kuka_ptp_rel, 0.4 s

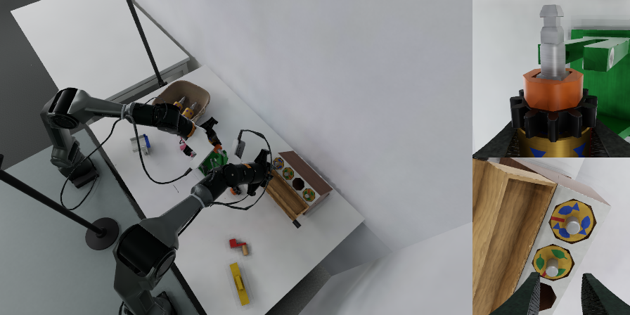R joints 19 108 -76 -46 24 -56, 499 -195 161, 75 -6 -66, 63 35 69, 31. L joints -41 113 -99 15 53 42, 414 13 154, 50 -8 -86, -87 -6 -50, 40. Camera 187 -437 902, 30 41 -86, 80 -60 -1

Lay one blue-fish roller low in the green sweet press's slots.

R: PTP_REL {A1 1.49, A2 -0.42, A3 -0.96, A4 2.03, A5 0.33, A6 26.92}
R: GRIP(30.1)
L: PTP_REL {A1 0.52, A2 -0.81, A3 1.69, A4 -0.07, A5 -0.88, A6 0.44}
L: GRIP(28.6)
